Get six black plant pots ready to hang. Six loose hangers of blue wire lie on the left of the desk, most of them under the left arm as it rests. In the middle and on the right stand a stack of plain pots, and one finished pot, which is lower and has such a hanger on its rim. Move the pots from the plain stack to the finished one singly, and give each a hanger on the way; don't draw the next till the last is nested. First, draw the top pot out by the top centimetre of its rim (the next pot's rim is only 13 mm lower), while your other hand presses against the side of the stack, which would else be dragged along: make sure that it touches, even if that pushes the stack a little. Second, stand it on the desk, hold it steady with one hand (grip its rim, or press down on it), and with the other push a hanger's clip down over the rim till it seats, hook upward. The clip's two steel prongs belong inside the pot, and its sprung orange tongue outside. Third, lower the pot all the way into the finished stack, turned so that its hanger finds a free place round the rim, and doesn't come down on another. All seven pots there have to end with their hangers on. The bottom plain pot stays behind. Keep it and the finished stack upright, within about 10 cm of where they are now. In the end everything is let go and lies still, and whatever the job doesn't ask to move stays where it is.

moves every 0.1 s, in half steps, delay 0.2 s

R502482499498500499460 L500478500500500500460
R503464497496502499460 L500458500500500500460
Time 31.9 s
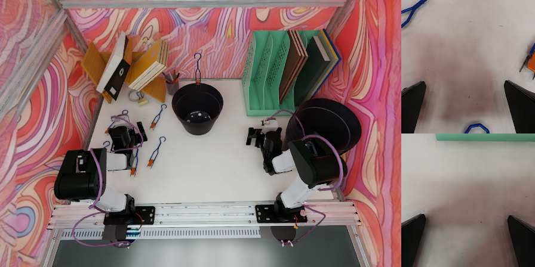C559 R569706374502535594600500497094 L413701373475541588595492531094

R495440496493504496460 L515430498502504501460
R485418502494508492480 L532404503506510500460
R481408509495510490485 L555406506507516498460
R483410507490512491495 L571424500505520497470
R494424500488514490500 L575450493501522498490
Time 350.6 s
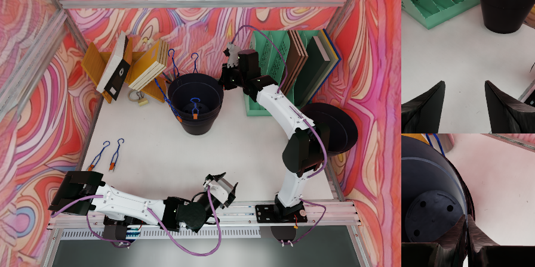C559 R517650407450547573586520546002 L523656301563502577577496437048

R498500491495498496520
R500482494
R499466496
R499462498506500502500
R499462498506500502500
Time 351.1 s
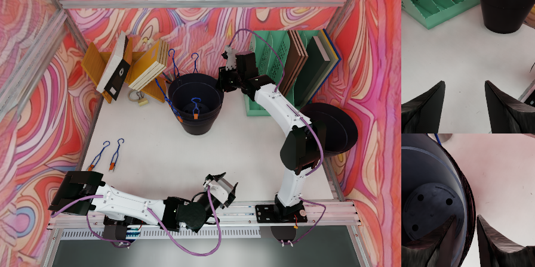C559 R516655407451552569586521546024 L523656301563502577577496437048

R499462498508500502500
R498460499508500502500
R498460499508500502500
R500460500508500502500
R498460499508500502500
R498460499508500502500
R500460500508500502500
R500460500508500502500
R500460500508500502500
R500460500508500500500
R500460500508500500500
R500462500508500502500
R500462500508500502500
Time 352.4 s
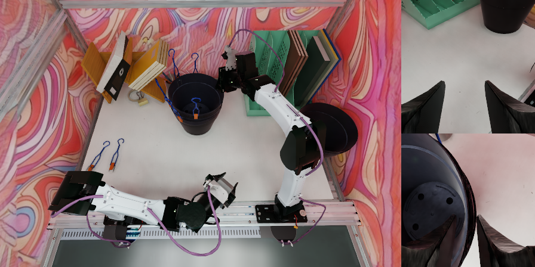C559 R516655406450553569586521546024 L523656301563502577577496437048

R500464500508500500500
R500464500508500500500
R500464500508500500500
R500464500508500502500
R500464500508500500500
R502466501508500500500
R502466501508500500500
R502468501506502500500
R502468501506502502500
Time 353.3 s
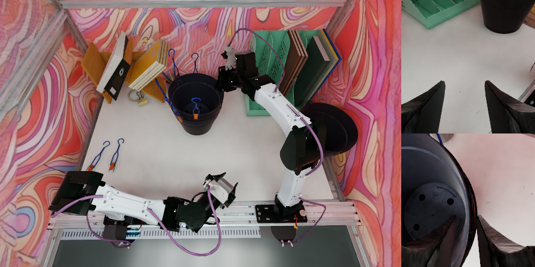C559 R516654406450552569586521546024 L523656301563502577577496437048

R502468501506502502500
R502472501506502502500
R504472501506502500500
R504472501506502500500
R504452499506502500512 L519504512498502501460
R506430495504502499512 L537508524497506503460
R524412488502510501508 L562514537496510505470
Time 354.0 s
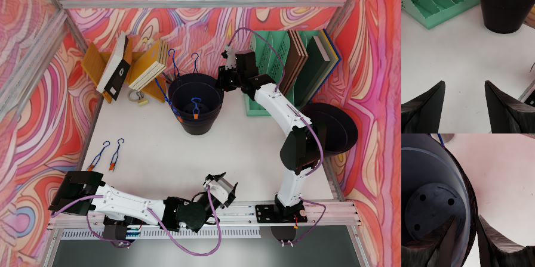C559 R516653406450552569586521546028 L524656301564502577577496436037

R542412477498516499500 L582516547494514505500
R545448476492518498500 L573512534495512503500
R561460462490524497500 L574510531494516500500
R580448457494530500500 L578508532492518498500
R595436453498534501500 L586506542492518498500
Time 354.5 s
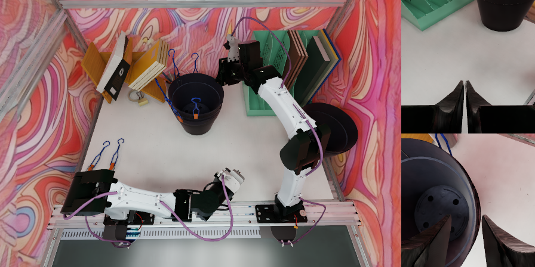C559 R518644404452554569587521543036 L533660307567507574574500432003

R607436448499538502500 L589510552492518500500
R610452445498540501500 L590514548492522500500
R608474445494540500500 L593514546492524500500
R586488457492534500500 L575510535494518498500
R587492459494534500500 L575510535494518498500
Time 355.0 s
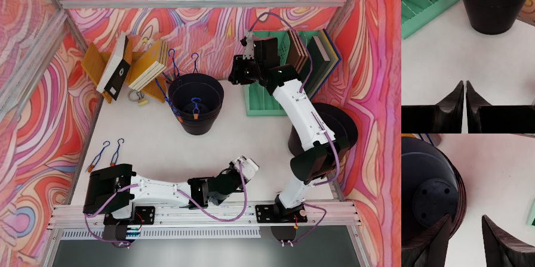C559 R533634396464554576593522528036 L547663317574511566567499426003

R588494455494534498500 L576508537494520498500
R601494447494538498500 L588508549492522498500
R587486455498532499500 L570508546494516498500
R587484453500534500500 L566512545494516498500
R588490451500534500500 L570514540494518498500
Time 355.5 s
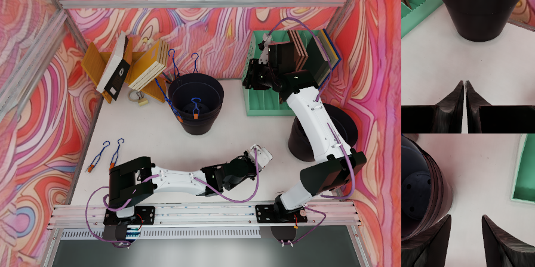C559 R546633388477557579597523511036 L560666325580514558559498419003

R598500444496538499500 L582512547494522498500
R585498454496532499500 L565510547496516499500
R583496452498534499500 L558512544496514499500
R584500450498534499500 L558512538498514499500
R597508441496538499500 L570508540499516498500
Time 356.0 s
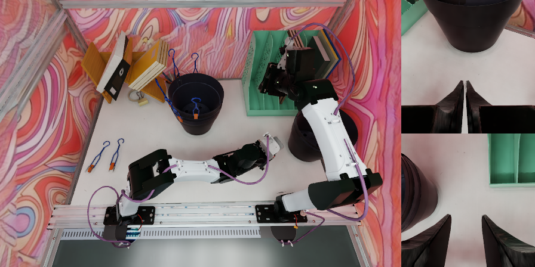C559 R559631381489557582597523497036 L570670332585517550551496414003

R581502451498534499500 L556508537499512498500
R581500451501534498500 L547510537498510499500
R580502449501534498500 L544508536500508500500
R595510441498540499500 L552502536501508498500
R579506451498534499500 L542502533501506498500
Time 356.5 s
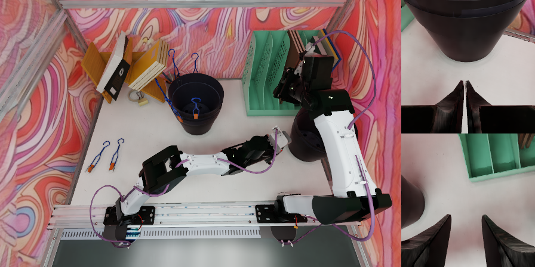C559 R572631373503557582595523481036 L580672337588518543545494411003

R578504448499534498500 L535506531
R578508448499534498500 L533506531
R591514440497540497500 L537500530
R576512448499534498500 L529500528
R572508446499534498500 L516504524
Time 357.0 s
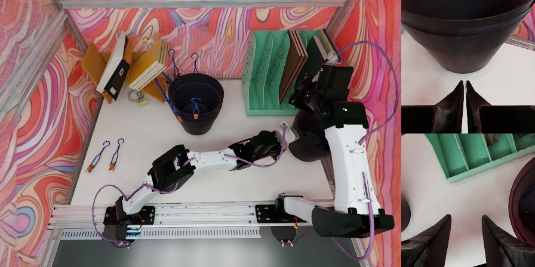C559 R586631364518556581590523464036 L588671339590517541542494410003

R575510445499536496500 L506506521
R587514438499542496500 L504504520
R595514434499544496500 L506500521
R593512432501546496500 L505500518
R588510435501544496500 L504498516
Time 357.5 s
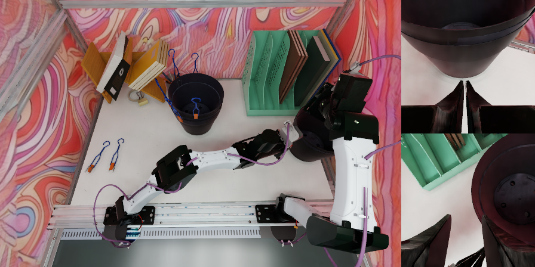C559 R599631355534555576582522447036 L589672340590518540542494409003

R586514436501544496500 L504496514
R586514436502544494500 L504496514
R582514441502542494500 L504496514
R582514441502544492500 L504496514
R586512444505544491500 L504496514
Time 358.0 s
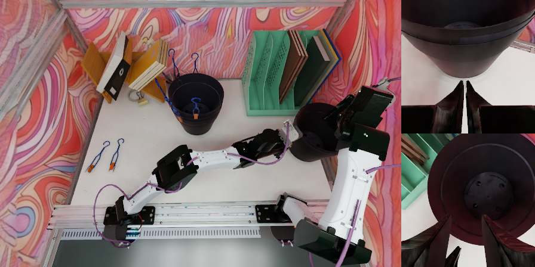C559 R614633344553554565567521428036 L589672341590518540542494410003

R581512447505542491500 L503496511
R581518447507542492500 L502498509
R578522448507542492500 L501496504
R565520457507536492500 L502494501
R554526466505530491500 L502494499
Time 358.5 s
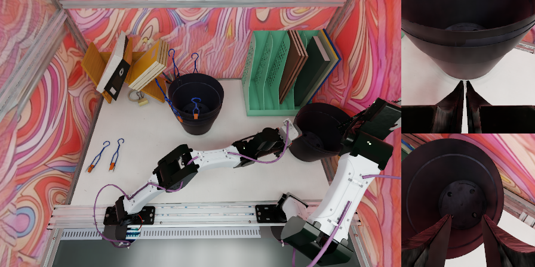C559 R627638334568552552549521415036 L589673342589518541543494410003

R540526477505524491500 L502494499
R535530479504522493500 L502494499
R531524480504520493500 L502494501
R525518485506518493500 L502494499
R520514487506514493500 L502494499
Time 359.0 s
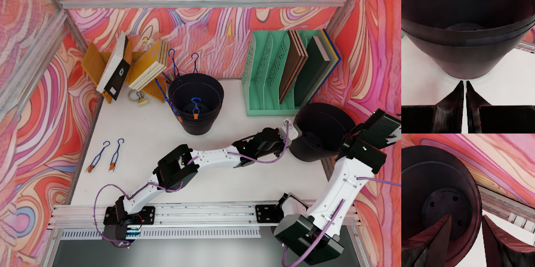C559 R633645331573552544540520410036 L589673342589518541543494410003

R516512490506512495500 L502494499
R513510491504510495500 L502494499
R513512491504510495500 L502494499
R511514491503510497500 L502494499
R511512491503510497500 L502494501
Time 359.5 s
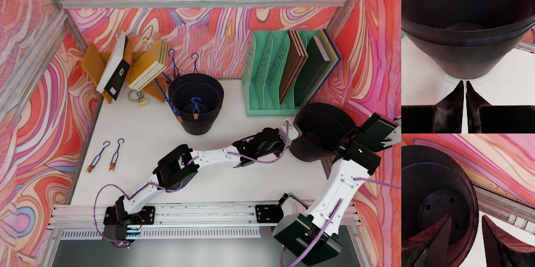C559 R634649330574551543539520410036 L589673342589518541543494410003

R511506491503510497500 L502494501
R511500491504510495500 L502494499
R511498491504510495500 L502496499
R509498490502510494500 L502496501
R509500490501510496500 L502496501
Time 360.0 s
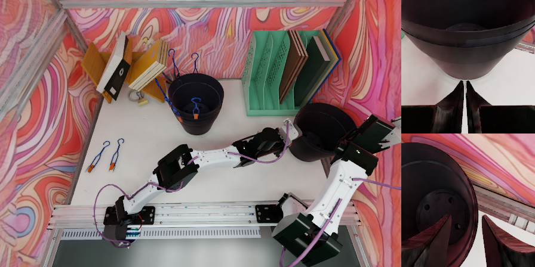C559 R634650331574551543538520410036 L590673342589518541543494410003

R509500490501510496500 L502496499
R509500490501508496500 L502496499
R509500490501508496500 L502496501
R509500492501508496500 L502496501
R509500492501508496500 L502496499
R509500490501508496500 L502496499
R509500492501508496500
R509502492501508496500
R509500492501508496500
R509500492503508497500
R507502492501508496500
R507502492501508496500
R507502492501508496500
R509500492503508497500
R509500490503508497500
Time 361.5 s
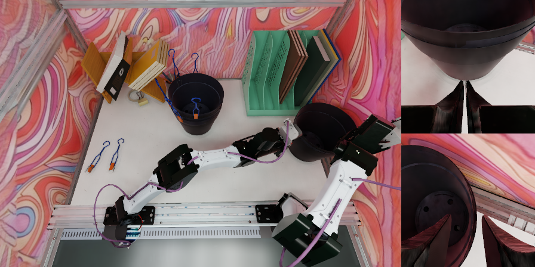C559 R634650330575551542537520409036 L590672343590517541543494410003

R507500492502506499500
R506498493501506498500
R506500495
R506500495
R506500493501506498500
R508506494501506498500 L506500502
R507512496501506498500 L513500506
R507518498 L517502507
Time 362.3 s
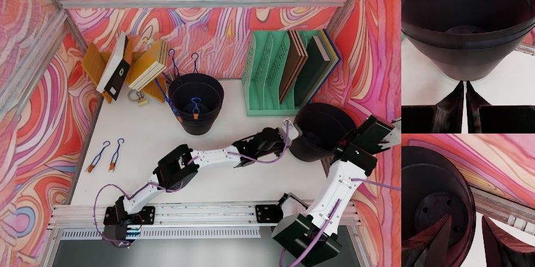C559 R634650330576550542536520409036 L590672343590517541543494410003

R508522500 L517508507
R508520502502504499500 L515516505498500508500
R508516502503504497500 L515520505497500510500
R508510500503504497500 L508522502497500510500
R506508502503504497500 L506526502495500509500
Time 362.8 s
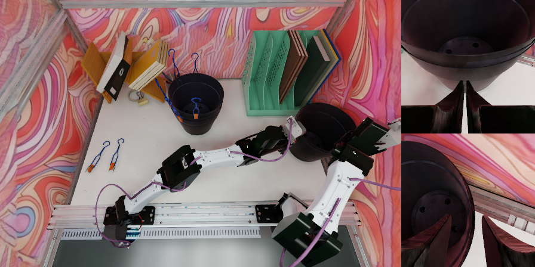C559 R635655330575551541536520409036 L595669345590512541542494410003

R506508502503504497500 L505526504495500509500
R504510501503506497492 L510524503495500509500
R504512499503506497492 L508524502495500509500
R505508497503506497494 L504524501495500509500
R506504495503506497500 L502524501495500509500
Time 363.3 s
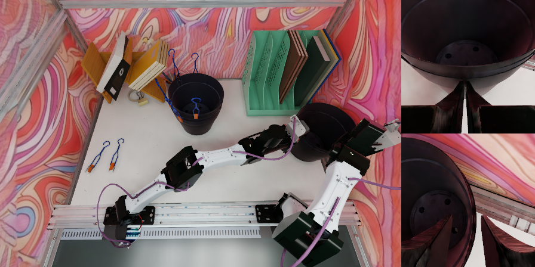C559 R635657331575551541536520409029 L597669346590512541542494410003

R506502495503506497500 L500526500495500509500
R506500495503506497500 L499526498495500509500
R506502495 L497526497495500509500
R506500495 L497526497495500509500
R506500495 L496524499495500509500
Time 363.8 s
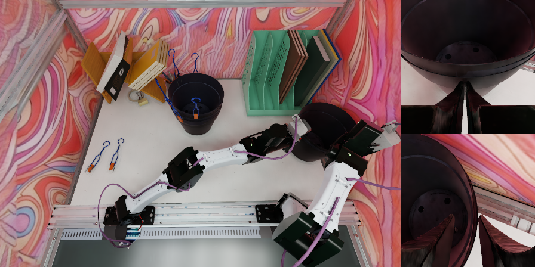C559 R635658331576551541536520409029 L598669346590513541542494410003

R504498495 L496524499496500507500
R504500495 L496524499496500507500
R504500495 L497524497496500507500
R504500495 L497524497496500507500
R504500495 L497524497496500507500
R504500495 L496524499496500507500
R504500495 L496524499496500507500
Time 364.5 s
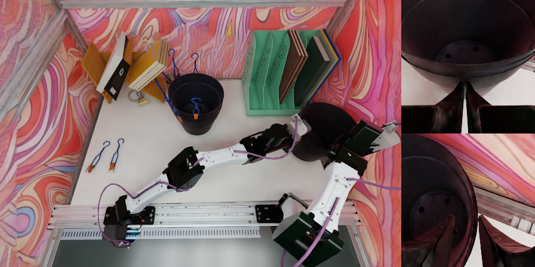C559 R635658331576550541536520409029 L598669346590513541542494410003

R503500497 L496522499496500507500
L497522497496500507500
L497522497496500507500
L499520498496500507500
L498518499496500505500
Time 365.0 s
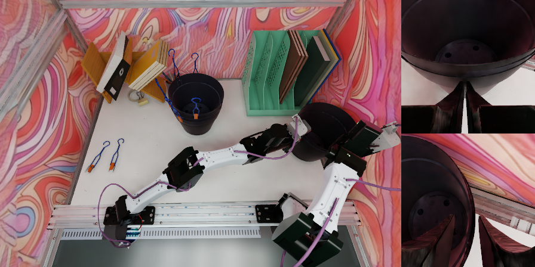C559 R635658331577549540534521408029 L598670346590514541542494410003

L498518499498500506500
L496516499
L496516499
L496516499
L496514499
L496516499
L496516499
L496516499
L496514499
L496516499
R500500500500500500472 L497510497
R500500500500500500472 L494502498499500502500
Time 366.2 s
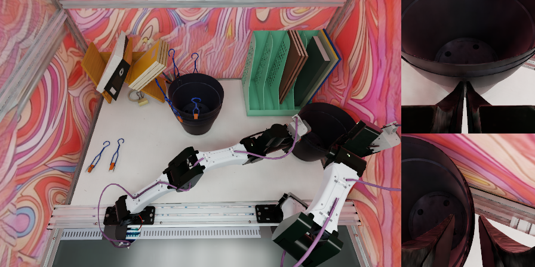C559 R635658331577549540534521408029 L598670346590515541542494410003

R500500500500500500484 L492498498500500500500
L492496500
R497502503 L492496498
R497502503 L492494498
R497502503 L494490498
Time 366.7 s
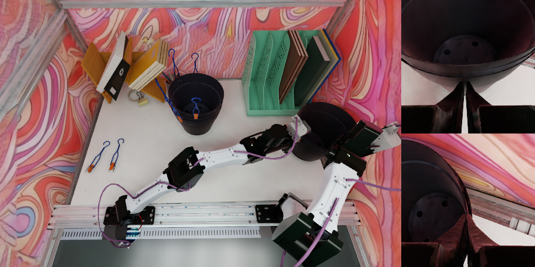C559 R636658331578549539533521408001 L598671346590516541542494409003

R497502503 L494488498
R497502503 L494488498
R497502503 L494488498
R498502501 L494488498
L494488498
L494488498
L494486498
R498502501 L494480500
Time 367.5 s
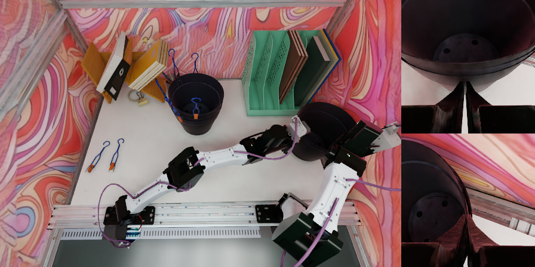C559 R636658331578549539533521408001 L598673346590516541542494410003

L496472501
L498468499
L498466499502500494500
L498466499
L498466501
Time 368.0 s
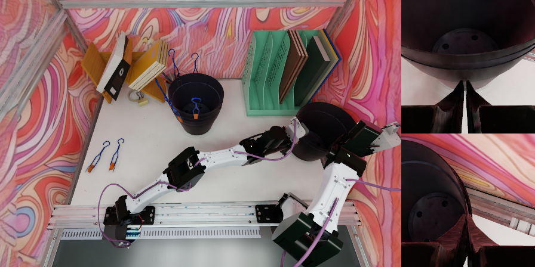C559 R635658331578549540533521408001 L597674345590517541542494410003

L498466499
L498466499
L499466498
L498468499
L498470499
L498478499
L501488498
L500498500
hold
L502500501
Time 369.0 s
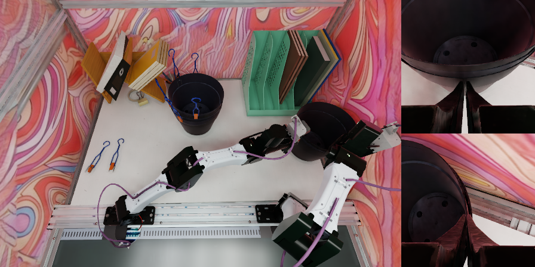C559 R635658331578549540534521408001 L597670345590515541542494409003

L506500502
R498492499 L506500502
R496482499 L503500503
R494466498 L506500502
R495450496 L508500502
R492428498 L508500502
R491414502505498497500 L507502504
R487398500507496496500 L507506504
R485392502511494493500 L510508503
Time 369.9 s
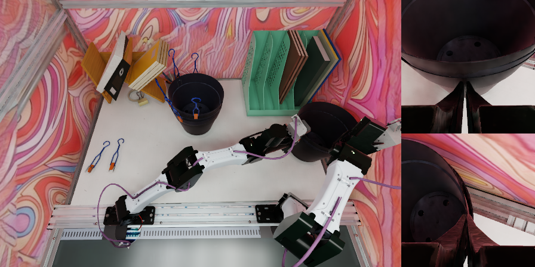C559 R635652330577551538533519408001 L597669345590514541542494409003

R487414502510496495500 L510508503
R487412502511494491500 L510512503
R487408500511494491500 L507520504
R489418503511494491500 L507524504
R489408503516494490500 L507524504
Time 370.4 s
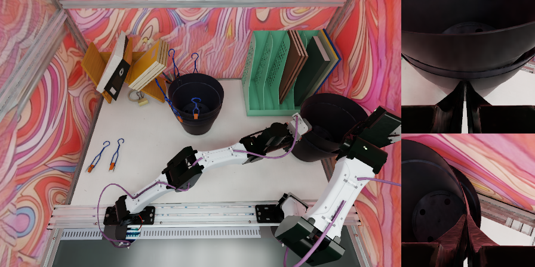C559 R633638330577548542537519409001 L598667346590513541542494409003

R491408502516496488500 L508524502
R494404500516496488500 L508524502
R496398499519498487500 L508526502
R498410499519500487500 L489530497
R500422500516500488500 L468534488498500506500
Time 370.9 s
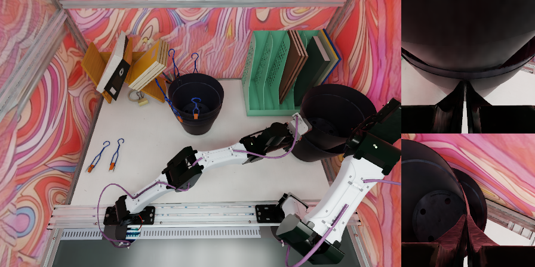C559 R630625330576543549544521413001 L598667346590513541542494409003

R498430499514500489500 L440540478495498509500
R494428498514498489500 L424520473496498507500
R497436497513498491500 L445484482
R492438500513496491500 L443464487497496497500
R487440502512492493500 L439470488494494500500
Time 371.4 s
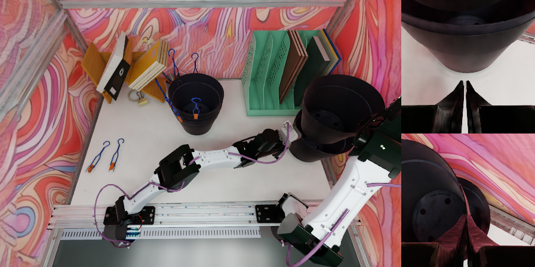C559 R628616330575538553548522415001 L586677341589523540542495410003

R485436502512492493500 L423500485488494511500
R478434504513488491500 L414510489483492516500
R476436503513486491500 L410518494480490519500
R472440504512484493500 L403528496476488524500
R478446504512488493500 L421534499479488523500
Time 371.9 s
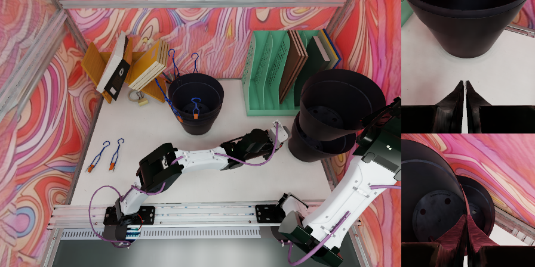C559 R624611330571537560556523420001 L574669337588525541543493410003

R475450507510488495500 L420540497478488525500
R470454510510486495500 L414548495475488528500
R466452511510482495500 L400556493471486533500
R470456510510484495500 L415548498475486528500
R466458509510482495500 L413544497477486527500
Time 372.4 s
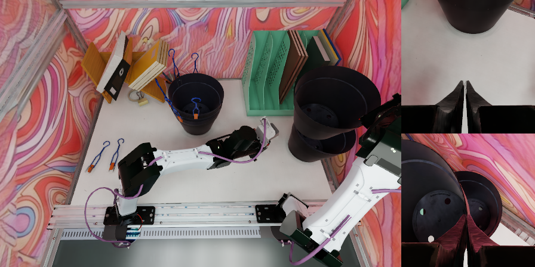C559 R619607331564537568564522427001 L559668335583537541548490413003

R461460511509480497500 L409548492477486529500
R454462513509476497500 L395556489473484534500
R464462510509480497500 L412552495476484530500
R461466511509480497500 L411548497477484529540
R459468513509476497500 L406552493476484530540
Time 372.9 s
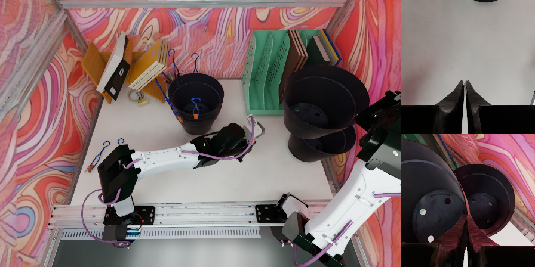C559 R611605333553538576574522437001 L544668334577549542554487417003

R451470517509472497500 L391560488473482534540
R461470513509478497500 L407554491476484530517
R459472513509478497500 L407550491477484529512
R455472512509476497500 L403552490477484529500
R450476512509474498500 L389558488474482532500
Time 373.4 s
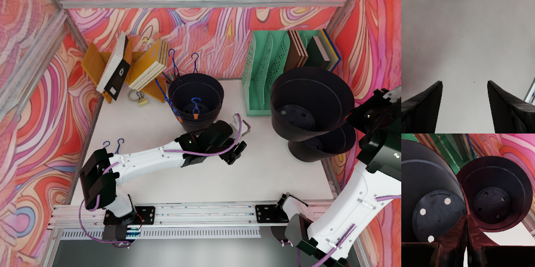C559 R604606335540540583583522449001 L531668333569558542560486421057

R460474509511478497500 L405554488475484528500
R460476509511478497500 L408550485475484528500
R458480508511476497500 L405552482475484528500
R451488510509472497500 L391558480474482532500
R461494511507478498500 L405552482475484528500
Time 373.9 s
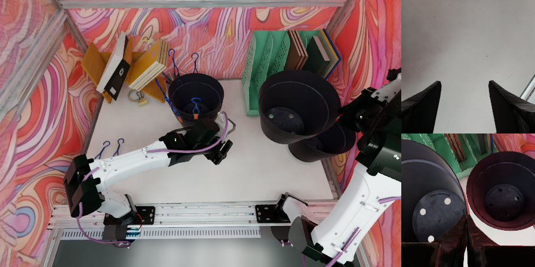C559 R596606336526540588591522464001 L516669332560567543567486427057

R463502512505478497500 L407548483475486528500
R461506513505476497500 L403548482475486528500
R454510513507474498500 L390554478472484531500
R463502512509478498500 L406552478475486528500
R465500513511478497500 L407548476473488527500
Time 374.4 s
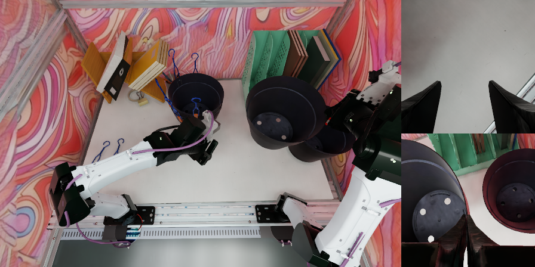C559 R587611337510543590596520480001 L500671332550575543575487435057

R466500517511478497500 L405548476473488527500
R457508517511472497500 L390552478470486531500
R464500516511478497500 L407546476473488527500
R466502517513478498500 L407544476473490527500
R461502518513476498500 L406544474471490529500
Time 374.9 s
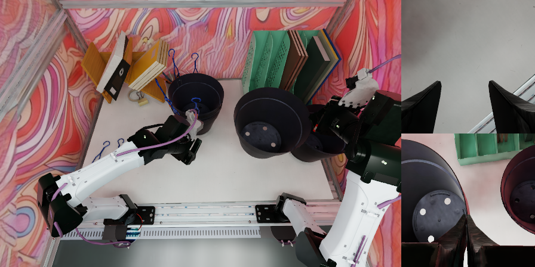C559 R579617338495546588598520495001 L484672332540582542582489444057

R455512518513472498500 L390546476468488530500
R464504516513478498500 L407542474469492528500
R464506516513478500500 L407540474467492528500
R462508516513476500500 L406538474465492527500
R456518516513472500500 L394534479465488527500
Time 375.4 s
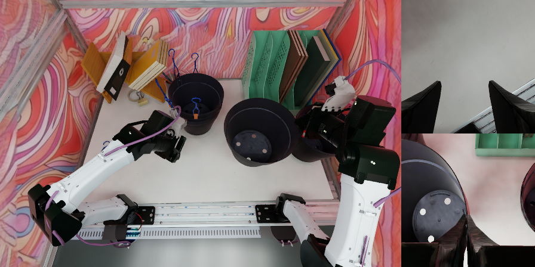C559 R572624338481548586598519511001 L469674332529587539588492453057

R462512516513478500500 L415530479468492524500
R464512516513478500500 L418524480467494521500
R464512516515478500500 L417518484465494521500
R459520517512476502500 L404514492463488520500
R466512515512482502500 L423512494465492519500
